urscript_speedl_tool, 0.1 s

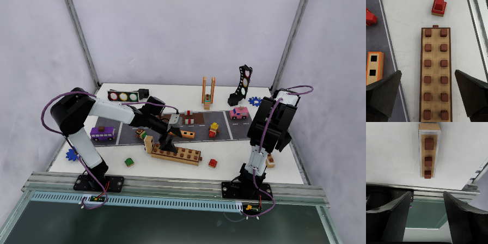R 380 722 591, 1 100 0, 100 -1 10, 53. L -28 734 640, 84 51 -16, -21 4 -98, 88. Camera 819, -1 69 73, 100 1 0

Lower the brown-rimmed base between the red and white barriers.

speedl(in_tool([-0.009, 0.003, 0.020, 0.01, -0.01, 0.05]), a=5) # right
rq_move(100) # right
speedl(in_tool([-0.002, 0.000, 0.009, 0.04, 0.00, -0.01]), a=5) # left
rq_move(0) # left
